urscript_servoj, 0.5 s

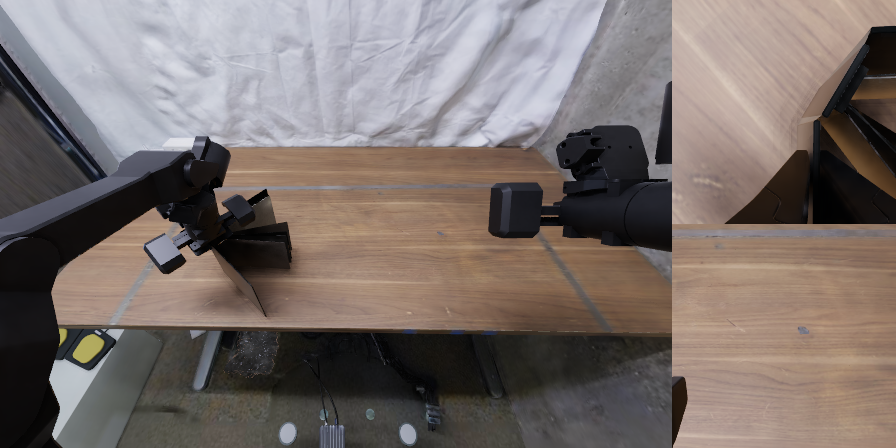R joints 0 70 75 -44 -1 0, 356 -249 294, 77 2 -64, 1 -100 -1, 86. L joints -2 110 92 -57 -18 -47, 422 289 127, 26 30 -92, 74 -67 -1, 2. Camera 89 20 542, 69 1 -73, 1 -100 -1
servoj([-0.0028, 1.2300, 1.3139, -0.7760, -0.0135, -0.0034]) # right
rq_move(0) # right
servoj([-0.0370, 1.9128, 1.6061, -0.9999, -0.3128, -0.8239]) # left
rq_move(250) # left

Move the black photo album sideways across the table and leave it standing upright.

servoj([-0.0315, 1.9230, 1.5877, -0.9676, -0.3179, -0.8158]) # left
rq_move(255) # left
